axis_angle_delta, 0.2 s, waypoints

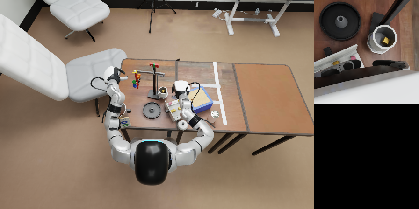R 433 -103 123, 14 44 -88, 99 -1 16, 20, tips -19 118 168, -20 150 172, -20 111 95, -39 113 88, -57 125 83. L 495 195 228, 47 -61 -64, 81 58 5, 20, tips 5 119 168, 5 151 171, 13 112 98, 34 115 95, 53 125 92. Camera -173 -20 1067, 49 1 -87, 4 -100 0

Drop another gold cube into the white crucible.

right position: -1.1 -1.0 -0.9; rotation: -0.89 -0.21 0.40 11.2; gripper: 2.8; thumb: 0.0 0.0 0.0; index: 0.0 0.0 0.0; little: 0.0 0.0 0.0
left position: 0.0 0.0 0.0; rotation: 0.54 -0.34 -0.77 0.1; gripper: 2.6; thumb: 0.0 0.0 0.0; index: 0.0 0.0 0.0
